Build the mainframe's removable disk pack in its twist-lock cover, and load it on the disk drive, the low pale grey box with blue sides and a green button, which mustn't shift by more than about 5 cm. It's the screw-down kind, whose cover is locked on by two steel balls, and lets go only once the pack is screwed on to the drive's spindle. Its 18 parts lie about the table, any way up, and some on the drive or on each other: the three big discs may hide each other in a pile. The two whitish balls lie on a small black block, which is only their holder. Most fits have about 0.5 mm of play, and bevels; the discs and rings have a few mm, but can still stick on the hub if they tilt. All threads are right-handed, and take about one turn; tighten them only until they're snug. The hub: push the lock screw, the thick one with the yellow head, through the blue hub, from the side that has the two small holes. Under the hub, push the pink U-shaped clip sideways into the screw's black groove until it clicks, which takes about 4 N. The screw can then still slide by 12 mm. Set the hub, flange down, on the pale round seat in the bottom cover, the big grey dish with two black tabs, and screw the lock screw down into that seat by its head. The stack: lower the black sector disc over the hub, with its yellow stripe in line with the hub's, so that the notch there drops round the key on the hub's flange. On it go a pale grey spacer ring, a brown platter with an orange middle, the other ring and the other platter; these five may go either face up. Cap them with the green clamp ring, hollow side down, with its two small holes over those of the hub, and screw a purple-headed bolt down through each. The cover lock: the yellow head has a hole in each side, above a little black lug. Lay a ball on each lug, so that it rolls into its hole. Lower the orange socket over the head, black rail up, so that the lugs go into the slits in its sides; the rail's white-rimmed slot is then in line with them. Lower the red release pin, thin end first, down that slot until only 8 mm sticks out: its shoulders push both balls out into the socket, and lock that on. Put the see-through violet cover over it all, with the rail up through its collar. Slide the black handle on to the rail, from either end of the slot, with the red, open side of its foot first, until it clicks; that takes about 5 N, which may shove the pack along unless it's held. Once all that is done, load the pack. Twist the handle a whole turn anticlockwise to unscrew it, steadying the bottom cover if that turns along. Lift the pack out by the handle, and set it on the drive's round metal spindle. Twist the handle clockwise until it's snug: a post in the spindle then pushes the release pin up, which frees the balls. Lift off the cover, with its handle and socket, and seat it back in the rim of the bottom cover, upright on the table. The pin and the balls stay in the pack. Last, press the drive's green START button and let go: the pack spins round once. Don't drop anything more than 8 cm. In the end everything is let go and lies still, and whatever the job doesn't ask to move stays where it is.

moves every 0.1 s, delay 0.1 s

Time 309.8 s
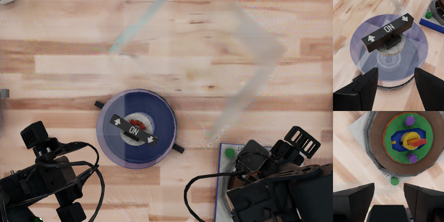C591 R549675220499600500438499421040 L466664227564570531543501410038

hold
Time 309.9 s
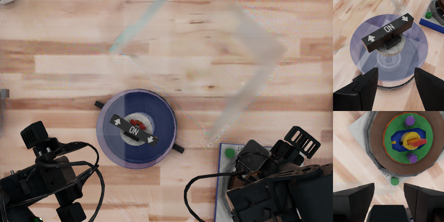C591 R549675220499600500438499421040 L466664227564570531543501410038

done
